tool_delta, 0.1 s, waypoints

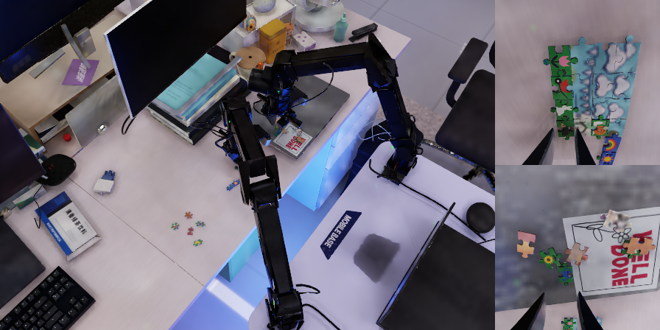R 91 1157 897, 1 100 -1, 71 -1 -70, 24. L -27 1199 787, 0 100 -2, 63 -1 -77, 17. Camera 1219, 0 84 55, 100 0 0

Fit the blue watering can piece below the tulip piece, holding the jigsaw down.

R500500501500500500501 L500500493500500499500
